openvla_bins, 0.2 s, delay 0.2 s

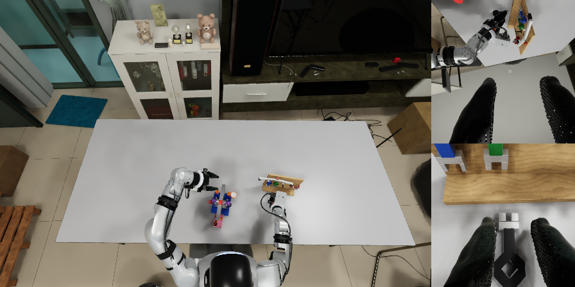R 317 289 1157, 17 -34 93, 97 20 -11, 29. L 1 158 870, 72 26 65, 5 -95 32, 35. Camera 1169, 0 -49 -87

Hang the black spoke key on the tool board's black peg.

128 127 132 128 128 128 85 128 128 128 128 128 128 118
